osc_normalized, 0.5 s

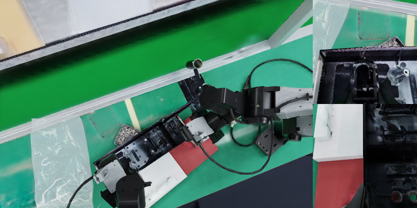R 189 -35 99, 8 71 -70, 99 -13 -1, 3. L 259 183 122, 70 -10 -71, -12 -99 2, 24. Camera 206 82 760, 19 -16 -97, -65 -76 0

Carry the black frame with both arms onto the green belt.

[0.368, -0.029, -0.011, -0.024, 0.011, -0.096, 1.00, 0.446, -0.064, -0.044, -0.022, 0.014, -0.092, 1.00]
